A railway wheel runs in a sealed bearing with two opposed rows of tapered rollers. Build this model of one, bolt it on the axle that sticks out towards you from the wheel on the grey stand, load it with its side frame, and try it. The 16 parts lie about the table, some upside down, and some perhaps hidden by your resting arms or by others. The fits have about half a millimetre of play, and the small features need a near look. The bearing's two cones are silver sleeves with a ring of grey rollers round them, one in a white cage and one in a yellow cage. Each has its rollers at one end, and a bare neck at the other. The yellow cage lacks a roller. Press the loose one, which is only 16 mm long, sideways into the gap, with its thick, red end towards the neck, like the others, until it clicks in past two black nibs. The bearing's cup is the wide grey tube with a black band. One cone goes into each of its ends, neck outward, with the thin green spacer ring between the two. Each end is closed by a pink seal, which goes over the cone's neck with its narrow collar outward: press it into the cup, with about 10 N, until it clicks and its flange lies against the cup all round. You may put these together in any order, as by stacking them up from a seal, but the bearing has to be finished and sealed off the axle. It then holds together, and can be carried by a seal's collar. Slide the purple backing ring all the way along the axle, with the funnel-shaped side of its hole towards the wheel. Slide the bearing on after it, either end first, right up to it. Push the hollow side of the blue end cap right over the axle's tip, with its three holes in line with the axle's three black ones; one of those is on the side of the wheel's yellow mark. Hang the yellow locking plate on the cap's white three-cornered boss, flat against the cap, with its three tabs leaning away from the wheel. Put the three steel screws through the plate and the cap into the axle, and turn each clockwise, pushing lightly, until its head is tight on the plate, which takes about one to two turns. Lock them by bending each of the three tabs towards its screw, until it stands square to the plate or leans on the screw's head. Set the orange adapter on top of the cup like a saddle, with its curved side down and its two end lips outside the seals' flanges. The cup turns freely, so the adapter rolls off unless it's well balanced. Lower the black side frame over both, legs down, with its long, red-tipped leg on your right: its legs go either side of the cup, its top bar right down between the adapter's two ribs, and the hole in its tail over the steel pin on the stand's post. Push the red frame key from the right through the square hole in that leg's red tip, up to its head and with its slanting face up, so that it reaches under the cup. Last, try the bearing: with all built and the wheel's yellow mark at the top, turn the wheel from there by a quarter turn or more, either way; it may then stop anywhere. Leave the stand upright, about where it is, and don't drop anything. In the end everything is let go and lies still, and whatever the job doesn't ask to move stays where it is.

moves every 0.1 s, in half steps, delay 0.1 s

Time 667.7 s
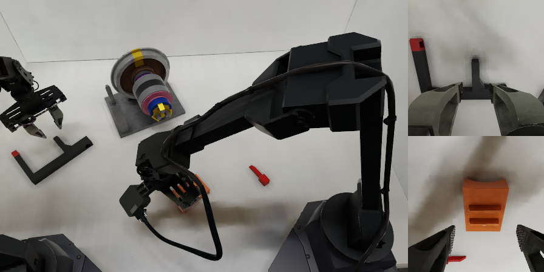C556 R488663323520597516437500578067 L397662362500600499428500430037

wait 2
R502508502
R504518503
R505524505
R507524505
R511522506
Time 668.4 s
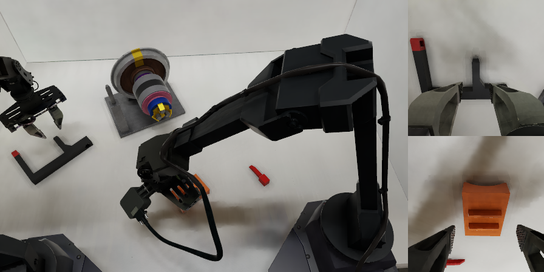C556 R488665323519597516436500577067 L397662362500600499429500430037

R513522506
R513520506
R513520506
R515520508
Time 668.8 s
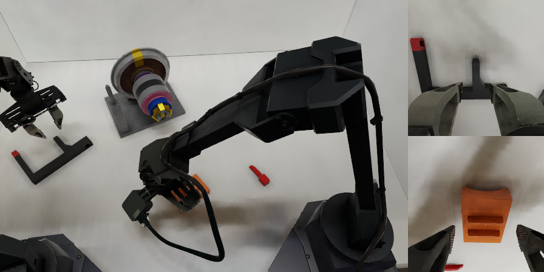C556 R488668323519597516435500576067 L397662362500600499429500430037

R513514506
R513510506
R512504504
R512504504
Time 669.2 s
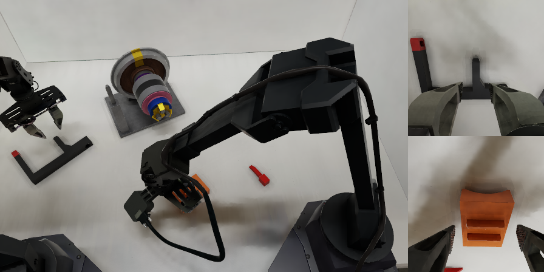C556 R489670323519597516435500576067 L397662362500600499429500430037

R512504504
R510504503
R510502503
R506502503
hold
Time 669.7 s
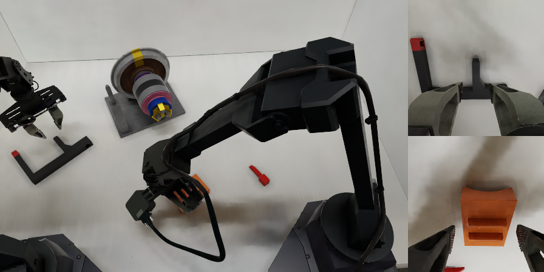C556 R490670324520597516437500577067 L397662362500600499429500430037

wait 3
R502502500
R500506500
R502512502
R504516503
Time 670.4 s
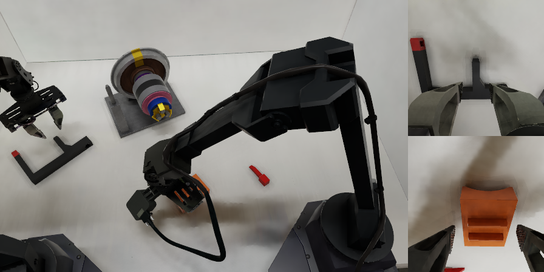C556 R490671324520597516437500577067 L397662362500600499429500430037

R504512503
R504512503
R504516503
R504516501
